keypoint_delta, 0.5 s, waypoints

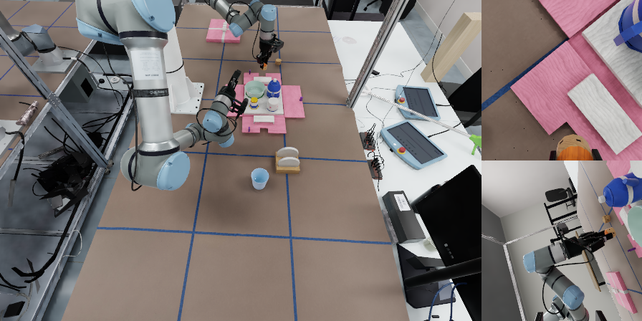R -18 721 963, 31 0 95, -32 94 10, 57. L 142 911 1330, -1 100 0, -63 0 -78, 40. Camera 1004, 0 83 56, 100 0 0

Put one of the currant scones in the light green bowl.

R500500500502496500499505500 L433499350499500508503500491
